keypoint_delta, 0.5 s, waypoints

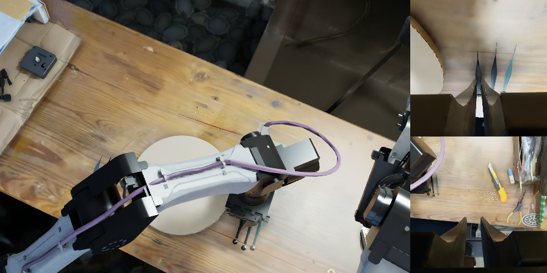R 235 789 191, 16 88 45, 94 1 -34, 17. L 71 1096 237, -2 100 -1, 94 1 -34, 5. Camera 1111, 0 94 35, 100 0 0

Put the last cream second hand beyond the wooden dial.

R500500500504500499496500502 L499488500520499497492501508
